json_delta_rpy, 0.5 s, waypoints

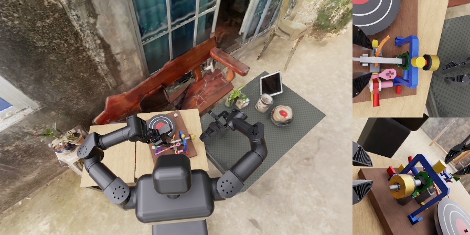R 370 -222 123, -47 78 -42, 78 13 -61, 21. L 352 10 180, 13 -50 -85, -97 -25 -1, 36. Camera -93 -20 1300, 49 -3 -87, -9 -100 -2

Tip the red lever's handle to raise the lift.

{"right": {"position": {"x": -65.4, "y": -27.1, "z": 2.8}, "rotation": {"roll": 5.2, "pitch": -31.1, "yaw": -8.0}, "grip": 0.21}, "left": {"position": {"x": 0.3, "y": 0.1, "z": 0.0}, "rotation": {"roll": 0.0, "pitch": 0.0, "yaw": 0.1}}}
